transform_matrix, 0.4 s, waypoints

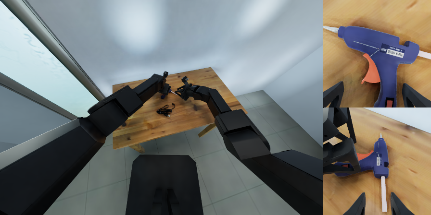R 660 -79 63, 51 68 -52, 80 -60 -1, 29. L 679 26 35, 31 -14 -94, -40 -92 0, 70. Base. Camera 218 25 585, 51 1 -86, 1 -100 0
right matrix: 0.316 0.798 0.514 0.660 0.409 -0.603 0.685 -0.079 0.856 -0.006 -0.517 0.063; gripper: 0.029
left matrix: 0.862 -0.401 0.309 0.679 -0.377 -0.916 -0.136 0.026 0.337 0.001 -0.941 0.035; gripper: 0.070
base: 0.000 0.000 0.000

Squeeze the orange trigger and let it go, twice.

right matrix: 0.315 0.798 0.514 0.660 0.409 -0.603 0.685 -0.079 0.857 -0.006 -0.516 0.063; gripper: 0.030
left matrix: 0.864 -0.400 0.306 0.683 -0.378 -0.916 -0.132 0.026 0.333 -0.002 -0.943 0.014; gripper: 0.072
